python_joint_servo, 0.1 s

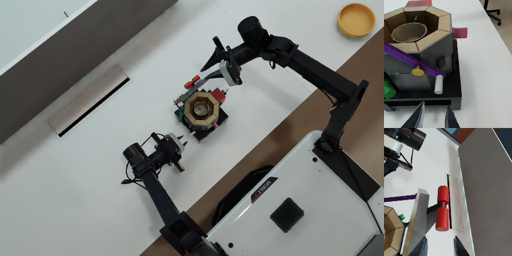R joints 13 104 108 -37 -49 -72, 454 -74 321, 36 85 -38, 77 -4 63, 27. L joints -6 113 83 -50 66 87, 379 109 127, -3 -92 -38, -99 7 -8, 23. Camera 204 200 1200, 17 -13 -98, -69 -73 -2
right.servo_j([0.222, 1.821, 1.888, -0.649, -0.851, -1.252])
right.gripper.move(0.027)
left.servo_j([-0.100, 1.975, 1.454, -0.868, 1.160, 1.516])
left.gripper.move(0.023)

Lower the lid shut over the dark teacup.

right.servo_j([0.223, 1.823, 1.887, -0.649, -0.853, -1.248])
right.gripper.move(0.028)
left.servo_j([-0.107, 1.986, 1.415, -0.787, 1.202, 1.455])
left.gripper.move(0.024)
